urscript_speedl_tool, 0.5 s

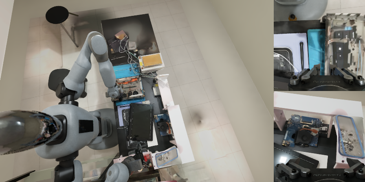R 71 860 -160, 55 81 18, 31 -1 -95, 102. L -146 1106 258, 9 100 1, -15 0 99, 19. Camera 1165, 0 96 29, 100 0 0

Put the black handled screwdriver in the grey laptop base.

speedl(in_tool([0.000, 0.000, 0.000, 0.00, 0.00, 0.00]), a=5) # right
rq_move(0) # right
speedl(in_tool([-0.004, -0.088, 0.023, 0.00, 0.13, 0.02]), a=5) # left
rq_move(206) # left
